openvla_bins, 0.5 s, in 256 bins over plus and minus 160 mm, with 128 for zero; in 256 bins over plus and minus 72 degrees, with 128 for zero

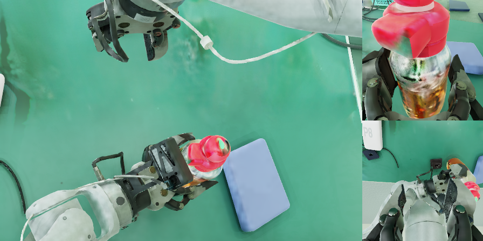R -73 -99 608, -31 27 91, 93 -10 35, 56. L 31 66 797, 81 -38 45, 46 88 -9, 73. Camera 852, 33 -27 -90

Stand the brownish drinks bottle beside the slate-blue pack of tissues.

128 128 128 128 128 128 119 149 147 136 127 129 131 72
